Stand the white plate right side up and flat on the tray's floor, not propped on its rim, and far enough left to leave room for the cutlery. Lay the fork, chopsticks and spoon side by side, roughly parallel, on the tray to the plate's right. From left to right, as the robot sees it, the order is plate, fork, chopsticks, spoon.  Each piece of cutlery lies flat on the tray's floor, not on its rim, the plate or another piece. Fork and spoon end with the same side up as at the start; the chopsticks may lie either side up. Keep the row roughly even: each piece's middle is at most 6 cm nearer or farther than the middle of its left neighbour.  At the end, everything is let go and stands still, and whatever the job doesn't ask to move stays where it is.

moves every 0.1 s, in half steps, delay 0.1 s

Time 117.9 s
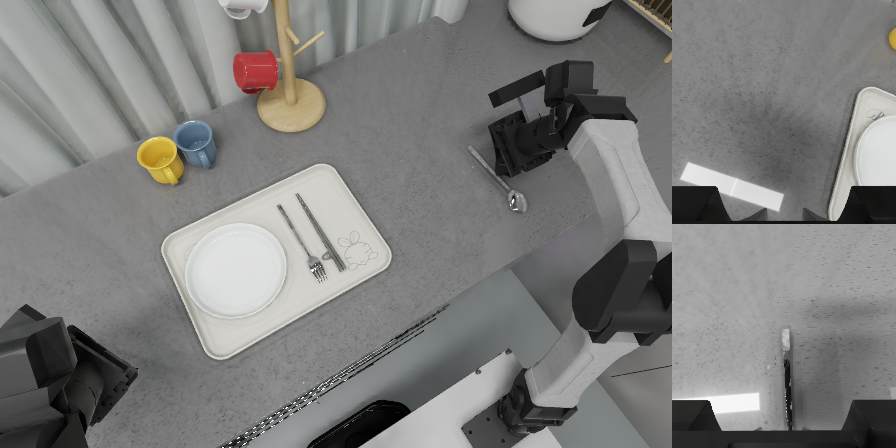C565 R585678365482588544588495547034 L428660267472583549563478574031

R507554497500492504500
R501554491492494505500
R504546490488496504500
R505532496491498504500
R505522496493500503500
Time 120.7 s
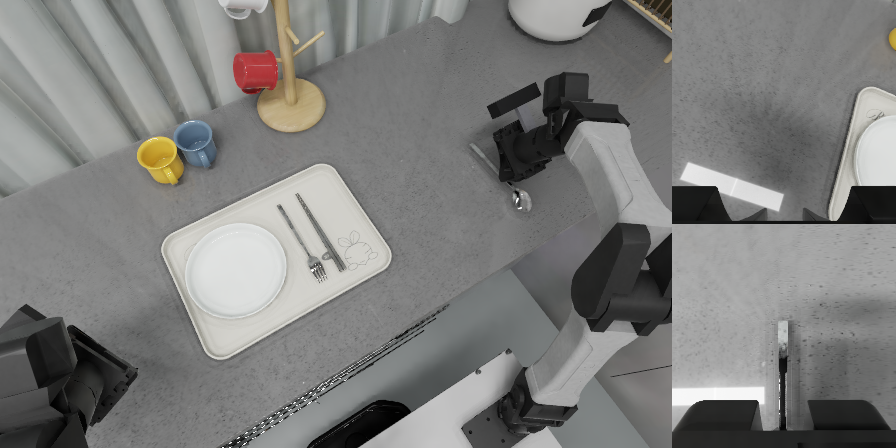C565 R586686364477590538586500551005 L428660267472583549563478574031

R500442514517500499496
R501448513515500498496
R500464507510500499496
R501488503
R499506497
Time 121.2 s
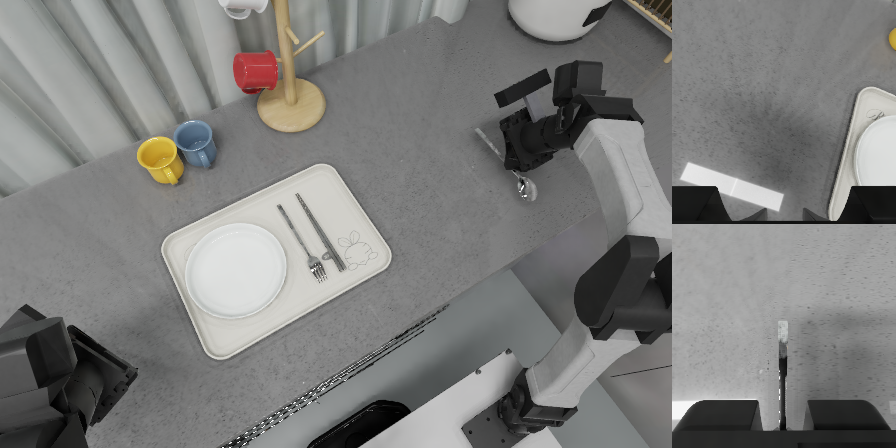C565 R586678367478586546586495551005 L428660267472583549563478574031

R499510497
R499510497
R501510498
R500510500
R500510500
R500508500
R500508500
R500508500
R500508500
R489506495
R479506492
R451502481
R421500472
R385492458
R367474452503506502496
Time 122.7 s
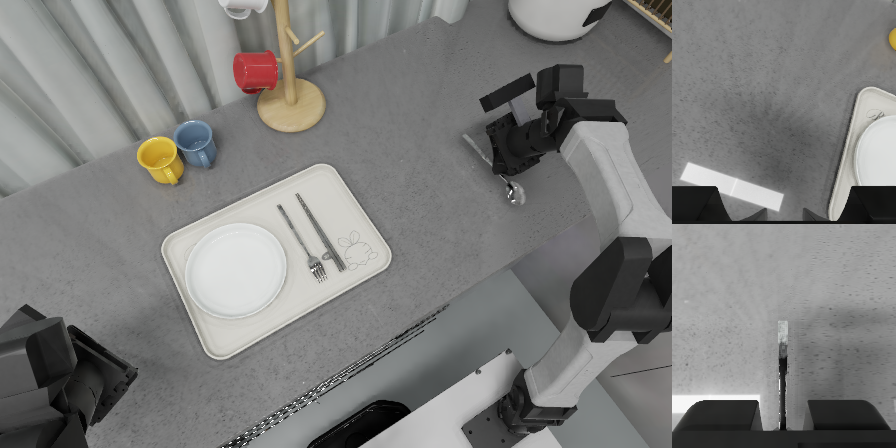C565 R577680364477588542585497553005 L428660267472583549563478574031

R360466448505510503496
R361468446505512503496
R363478444502514504496
R363486444501516503496
R363492447500516504496
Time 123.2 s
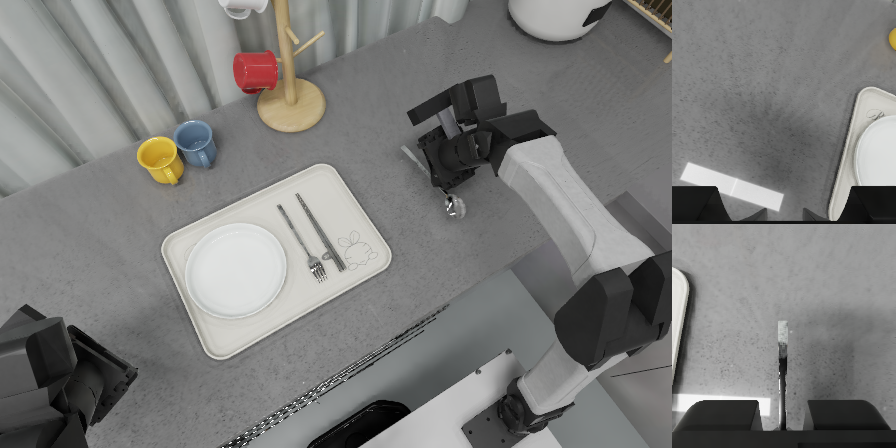C565 R546676354474587541583498556005 L428660267472583549563478574031

R363492452501518506496
R366494461504518505496
R368498469504518505496
R384510474502516504496
R395516479502516504496
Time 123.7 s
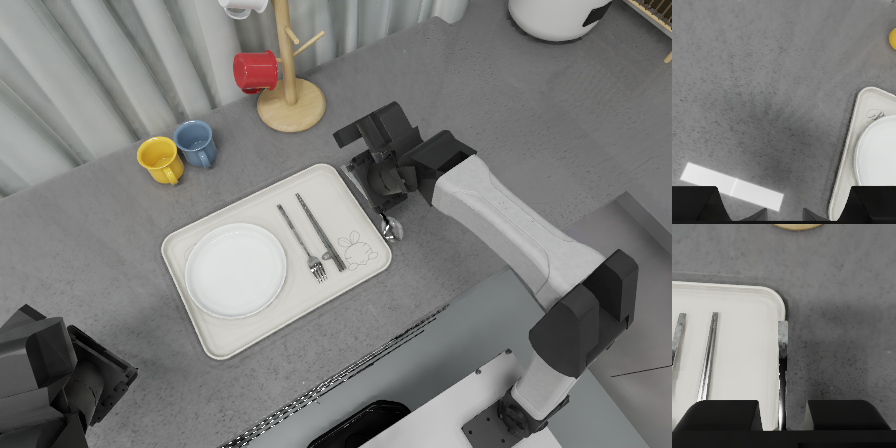C565 R517676342473587540583500556005 L428660267472583549563478574031

R429532489502514501496
R454546497501514498496
R480550506500512496496
R494556506497510493496
R500550500495506492496
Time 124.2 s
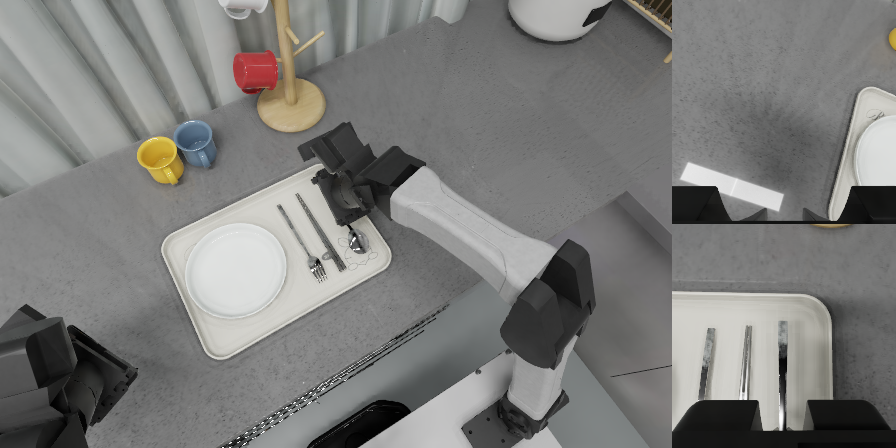C565 R505683340474588541585501552005 L428660267472583549563478574031

R501546494495504492496
R500534496497504493496
R500526496498504496496
R500522496
R500522496
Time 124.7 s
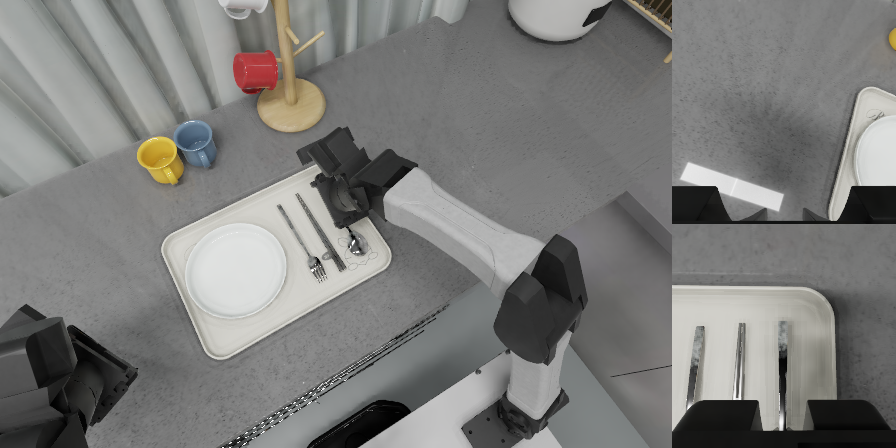C565 R505686340477589540586500551005 L428660267472583549563478574031

R500522496
R500522496
R500518496
R499512497
R499506497
hold
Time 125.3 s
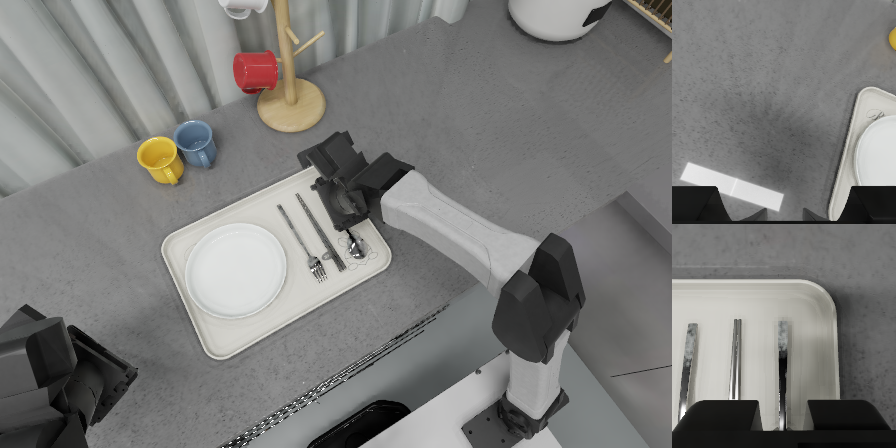C565 R505689339478589539587499550005 L428660267472583549563478574031

hold
hold
R498498499500500500520
R500498500500500500520
R500490500502500501517
R499482502503500502500
